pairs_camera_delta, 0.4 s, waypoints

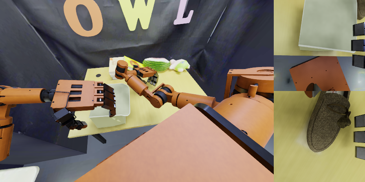R 38 -86 878, -34 74 57, -91 -40 -3, 94, tips -130 -38 143, -199 -145 125, -177 -176 122, -151 -201 109. L -213 126 439, -35 67 66, 45 -50 74, 92, tips -132 48 137, -185 152 123, -159 181 122, -132 205 110. Base. Head -32 50. Camera 709, 0 -64 -77

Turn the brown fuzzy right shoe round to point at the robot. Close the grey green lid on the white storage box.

R: position x=+28 y=-43 z=-67 rotation rx=+1.2 ry=-1.8 rz=-3.8 grip=-1 thumb thumb_x=+0 thumb_y=-1 thumb_z=+0 index index_x=-1 index_y=-1 index_z=+0 | L: position x=+0 y=+0 z=+0 rotation rx=+0.0 ry=-0.1 rz=+0.0 grip=-1 thumb thumb_x=+0 thumb_y=+1 thumb_z=+0 index index_x=+0 index_y=+0 index_z=+0 middle middle_x=+0 middle_y=+0 middle_z=+0 ring ring_x=+1 ring_y=-1 ring_z=+0 | base forward=+0 left=+0 turn_left=-0.1 | head pan=+0.2 tilt=-0.1
